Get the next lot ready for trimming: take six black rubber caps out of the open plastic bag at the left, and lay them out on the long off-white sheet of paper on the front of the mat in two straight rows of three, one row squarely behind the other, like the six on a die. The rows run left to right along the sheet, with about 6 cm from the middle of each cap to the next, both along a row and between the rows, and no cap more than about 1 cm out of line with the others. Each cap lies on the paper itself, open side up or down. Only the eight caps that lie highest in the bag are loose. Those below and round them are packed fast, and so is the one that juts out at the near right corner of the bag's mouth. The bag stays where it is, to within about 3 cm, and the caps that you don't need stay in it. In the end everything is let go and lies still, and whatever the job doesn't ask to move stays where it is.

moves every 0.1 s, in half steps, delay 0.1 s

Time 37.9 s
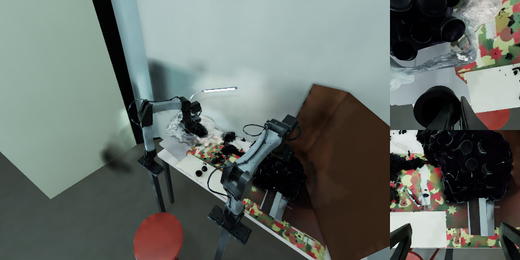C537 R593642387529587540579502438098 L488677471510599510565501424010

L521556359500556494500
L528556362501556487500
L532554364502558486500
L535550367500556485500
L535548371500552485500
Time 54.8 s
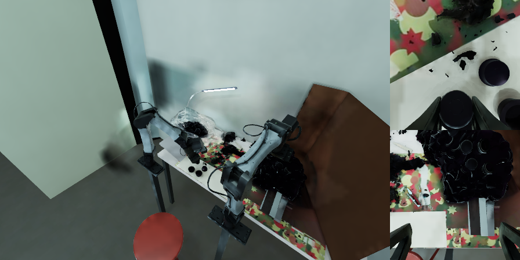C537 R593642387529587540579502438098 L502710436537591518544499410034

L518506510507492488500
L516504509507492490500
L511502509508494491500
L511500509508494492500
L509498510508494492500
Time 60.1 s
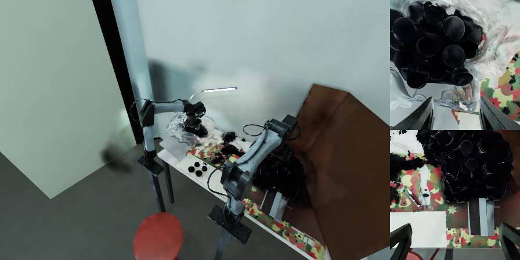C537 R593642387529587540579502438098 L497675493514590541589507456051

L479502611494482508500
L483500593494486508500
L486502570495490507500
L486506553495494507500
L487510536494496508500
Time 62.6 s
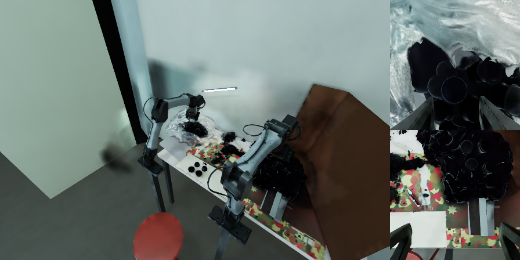C537 R593642387529587540579502438098 L493679517499592538595513470051

hold
hold
L501508503497500501500
L500516506497500503500
L499524508495500507500
L496530509494500508500
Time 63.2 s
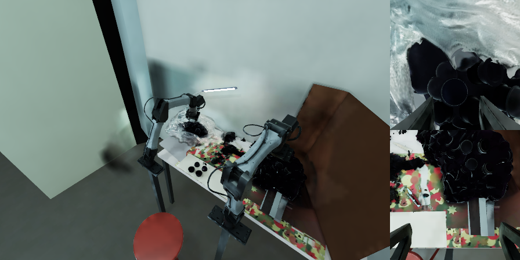C537 R593642387529587540579502438098 L493681518498593537594514470051

L497528507495500507500
L495524507496500505500
L495518507498500506500
L498516506
L498512504
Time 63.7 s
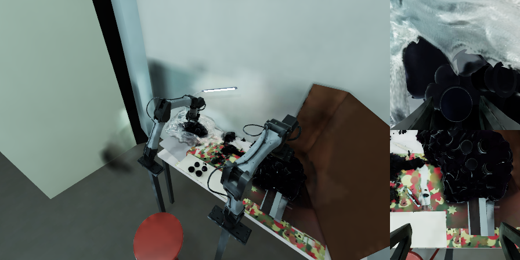C537 R593642387529587540579502438098 L492686520494594534594517469051

L498508504
L498502504
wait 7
L499502502499500502495
L499502502499500502495
L499502502499500502493
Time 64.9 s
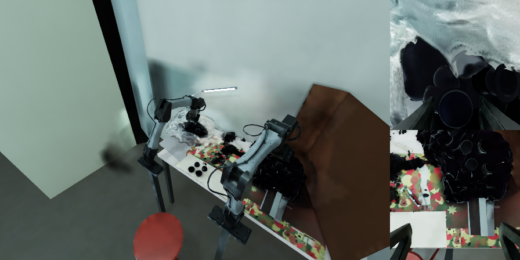C537 R593642387529587540579502438098 L492687520494594533593517469047

L498498499500500500493
L500494500500500500493
L498494499500500500493
L501494498500500500493
L502494496500500500493
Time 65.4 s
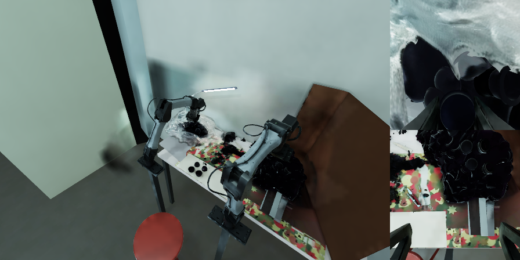C537 R593642387529587540579502438098 L492688520493594533593518469037

L502494496500500500493
L502494496500500500495
L502494496500500500506
L502480496
L503466497
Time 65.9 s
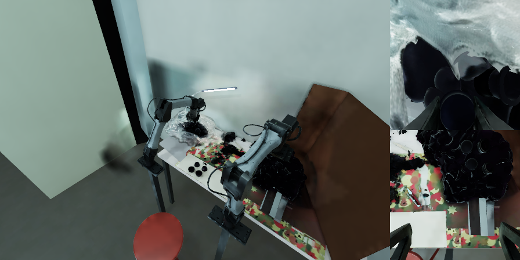C537 R593642387529587540579502438098 L492687520493594534594518469037

L500442489
L497428477
L488434432496516500500
L481442390496532498500
L475464344495552496500
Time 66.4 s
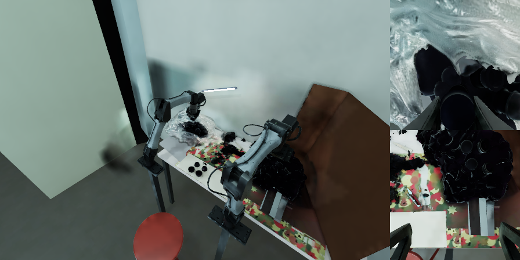C537 R593642387529587540579502438098 L492677518496594535593517467035

L483460330499566487506
L494470335502572479500
L503486345503576477500
L507514349500578478500
L506530353500578478500
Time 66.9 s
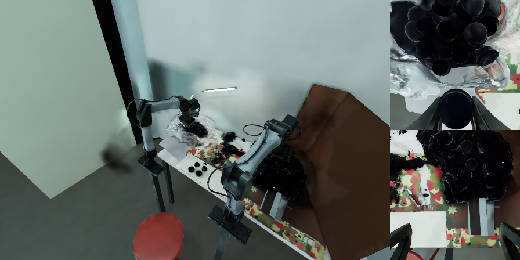C537 R593642387529587540579502438098 L485674485512594531573513433034

L506548357499576478500
L507556360499576476500
L511566361500576474500
L513572362498576473500
L515568372498572473500
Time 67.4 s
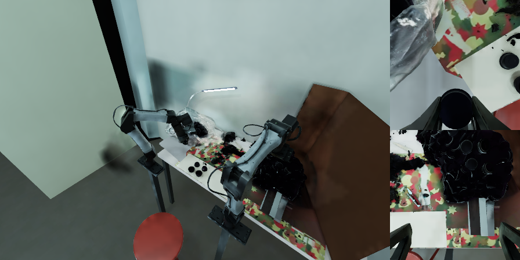C537 R593642387529587540579502438098 L481689453532593517528508404034

L516564381498566473500
L520556402498556475500
L519552419496546474500
L523544445496532479500
L522540457495522481500
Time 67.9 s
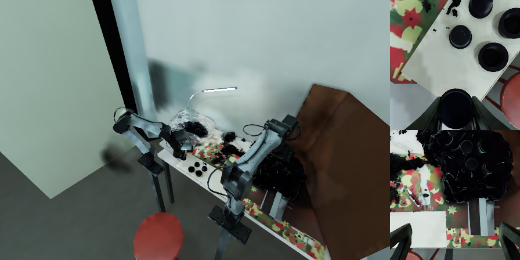C537 R593642387529587540579502438098 L479703437540591505496507400034

L523530471495514481500
L520532478495510485500
L515526485495508487500
L515520485496506490500
L513514486496506490500
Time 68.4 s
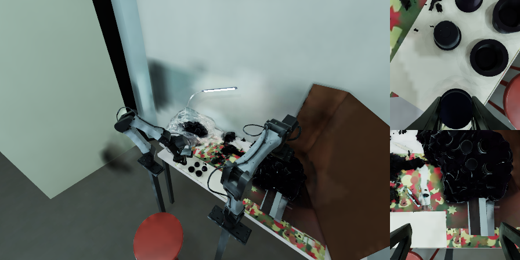C537 R593642387529587540579502438098 L480711434544590502491507401034

L510514487495506491500
L507512488495504491500
L505510487496506494500
L505506487496506494500
L504504486496504494500
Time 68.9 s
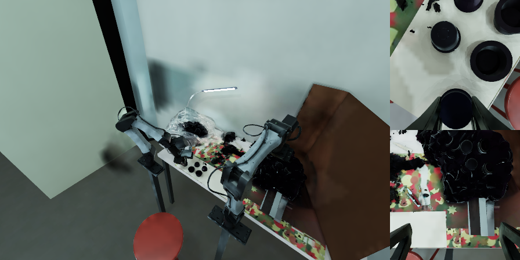C537 R593642387529587540579502438098 L482713434546589502491507401034

L501502487496504494500
L501502487496504494500
L500502489495504496500
L500502489495504496500
L500502489495504496500
L500502489495504496500
L500502489495504496500
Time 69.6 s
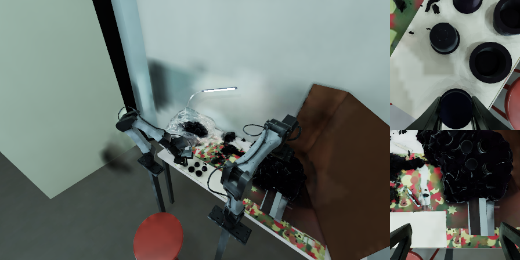C537 R593642387529587540579502438098 L482713434546589502490507401034

L499502491495504496500
L499500491495504496500
L499500491497504497500
L499500491498504495500
L501500492498504495500
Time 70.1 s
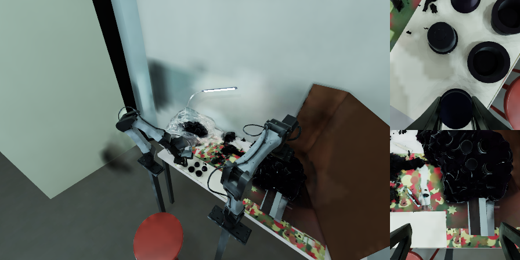C537 R593642387529587540579502438098 L482713434546589501490506401034

L500500494
L503498493
L500498494
L500498494
L500498494
L500498494
L500498494
L500498494
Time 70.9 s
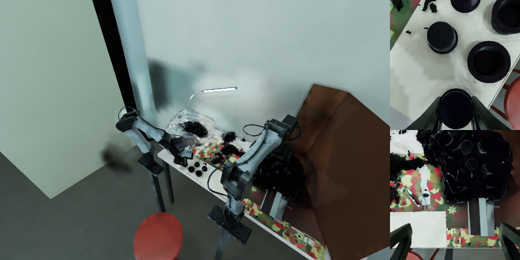C537 R593642387529587540579502438098 L482714434546589501490506401034

L500496494
L502496494
L504498495
L502500496
hold
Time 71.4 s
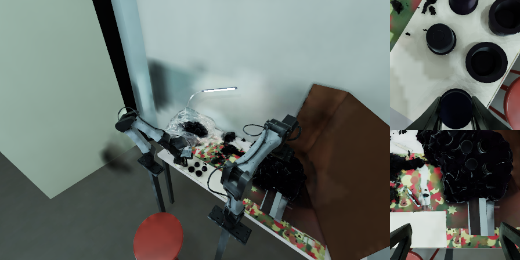C537 R593642387529587540579502438098 L482713433548588500489506401034

hold
hold
L499500497499500502518
L497500501500500500518
L497500501502500501512
hold
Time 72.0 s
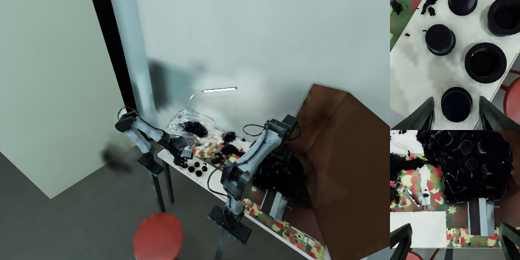C537 R593642387529587540579502438098 L482713433548588500489506401050

hold
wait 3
L495488502
L491474501499498502500
L484442502503492503500
L480414502506488507500
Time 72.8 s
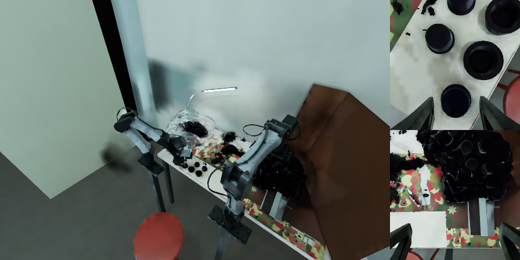C537 R593642387529587540579502438098 L480711433548588500488506401051

L497388533511478509500
L503386569515466517500
L517406605518460525500
L526426624519460527500
L533440631519464527500
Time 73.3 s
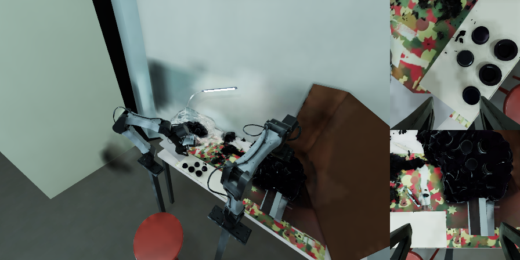C537 R593642387529587540579502438098 L487687444545588514505514401051

L539438629520470526500
L545442634519472521500
L548448638519472521500
L545468645521470522500
L545480649521470522500
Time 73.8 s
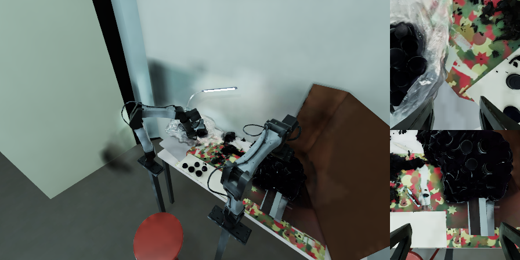C537 R593642387529587540579502438098 L500676470531590532523525406051

L539494645519470521500
L537500639518472519500
L527504620515476517500
L523506605513480514500
L513508582510484513500
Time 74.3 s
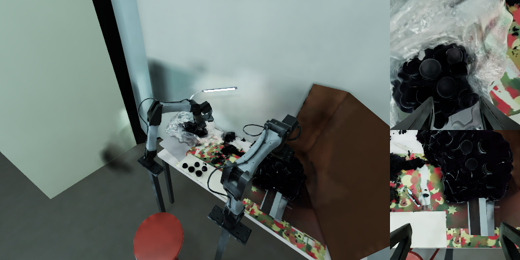C537 R593642387529587540579502438098 L511676495517588544535536414051

L508510569508486512500
L500514552505488515500
L497516544505490515500
L490520533502492516500
L486520527501494513500
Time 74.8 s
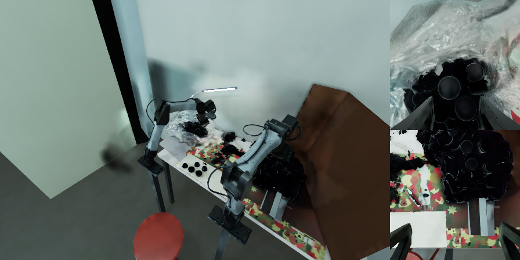C537 R593642387529587540579502438098 L514678503511587548538541417051

L486518522502494512500
L487514521501494509500
L490512519501494509500
L490510518501496509500
L490508518501496507500
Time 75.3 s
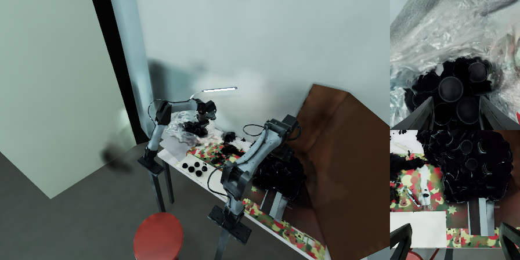C537 R593642387529587540579502438098 L514679504508588547537541417051

L491508516501496507500
L491506516502494505500
L491506516502494505500
L491506516502494505500
L491506516502496505500
L491508516500496504500
L492506514500496504500
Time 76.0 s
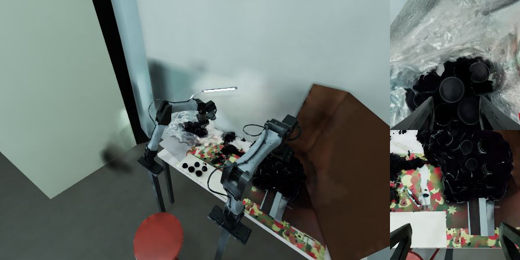C537 R593642387529587540579502438098 L513679505508588548537542417051

L493506512500496504500
L496506509
L496506509
L496506509
L496506509
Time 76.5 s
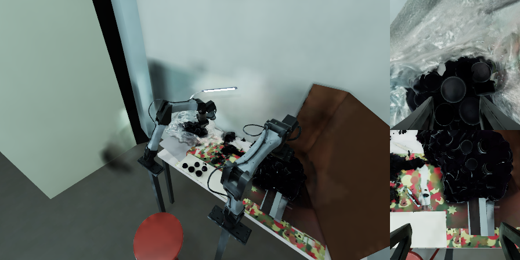C537 R593642387529587540579502438098 L513679505507588548537542417051

L496506509
L496506509
L496506509
L496506509
L496506509
L494504508
L495502507
L497498503
hold
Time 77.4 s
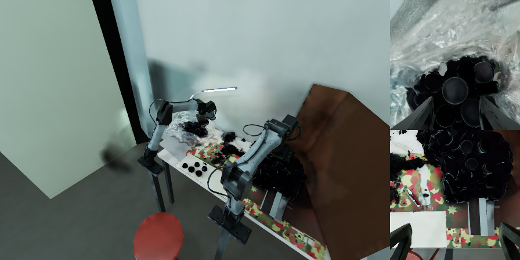C537 R593642387529587540579502438098 L512680506505588548537543418051

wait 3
L500508504499500502500
L500516506498500506500
L497526512497500507500
L496532514496500509500
L495530513496500509500
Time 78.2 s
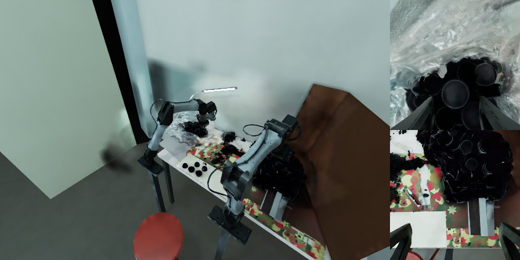C537 R593642387529587540579502438098 L512683508502588547536543417051

L497526512496502509500
L498518510497502507500
L497514507498502506500
L496510505
L497508503
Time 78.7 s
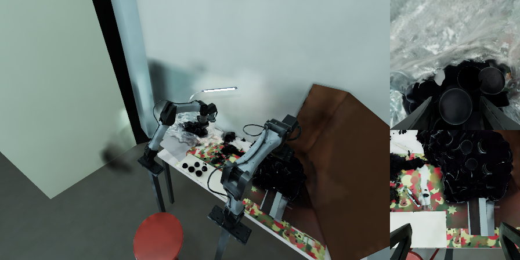C537 R593642387529587540579502438098 L512687510499589545535543417051

L497506501
L497506501
L500506500
L498506499
L500506500
L500504500
L500504500
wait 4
L500500500
L500498500500500500495
L500498500500498500495
L498500499500498500493
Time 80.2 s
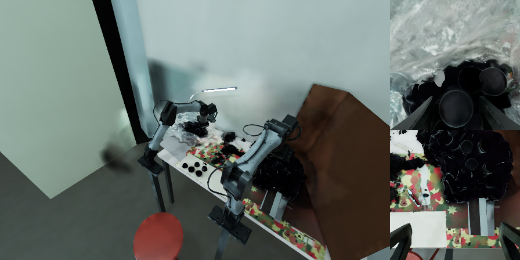C537 R593642387529587540579502438098 L512687510499589545534543416047

L498500499500500500493
L499502497500500500493
L498500499500500500493
L498500499500498500493
L498502499500498500493
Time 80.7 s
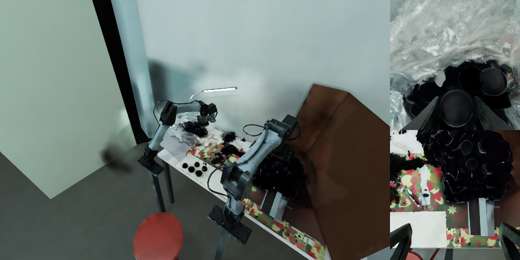C537 R593642387529587540579502438098 L512687510499589545534543416037

L498500499500500500493
L498500499500500500493
L498500499500500500495
L498502499500498500506
L498488499
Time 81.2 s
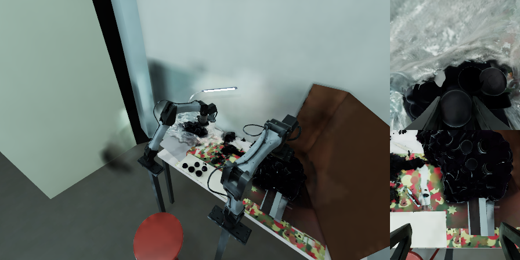C537 R593642387529587540579502438098 L512687510499589545534543416035

L498476499
L496448494
L493430486
L481428448497504497500
L466436410493508495500
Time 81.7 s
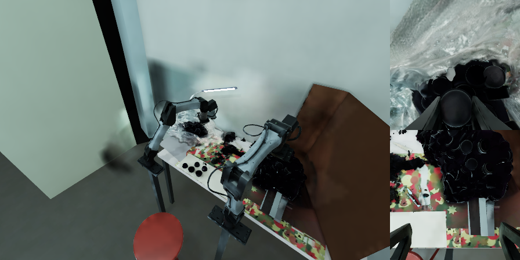C537 R593642387529587540579502438098 L513677510501588547535543417035

L449458368491512492500
L453458339489516480500
L459470331488518471500
L467484336489516465500
L473516348488516462500
